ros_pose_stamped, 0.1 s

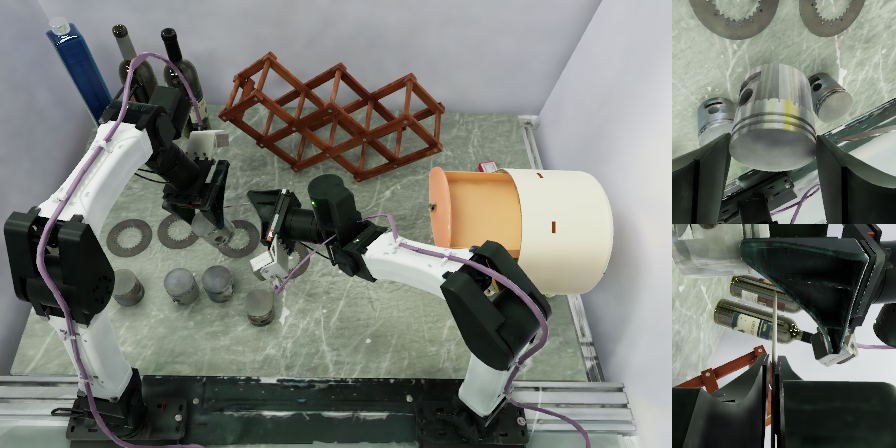R 344 98 207, 27 93 -26, -7 28 96, 2. L 329 188 167, 5 -37 -93, -28 -90 34, 59. Camera -150 -23 944, 52 -3 -85, 0 -100 4
right_pose: {position: {x: 0.3438, y: 0.0985, z: 0.2073}, orientation: {x: 0.055, y: 0.791, z: 0.596, w: 0.129}}
right_gripper: {position: 0.0022}
left_pose: {position: {x: 0.3293, y: 0.1882, z: 0.1667}, orientation: {x: 0.972, y: -0.135, z: 0.050, w: 0.184}}
left_gripper: {position: 0.0590}

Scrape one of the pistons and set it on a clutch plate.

right_pose: {position: {x: 0.3431, y: 0.0972, z: 0.2048}, orientation: {x: 0.049, y: 0.797, z: 0.591, w: 0.115}}
right_gripper: {position: 0.0000}
left_pose: {position: {x: 0.3184, y: 0.1892, z: 0.1760}, orientation: {x: 0.921, y: -0.342, z: 0.103, w: 0.156}}
left_gripper: {position: 0.0178}
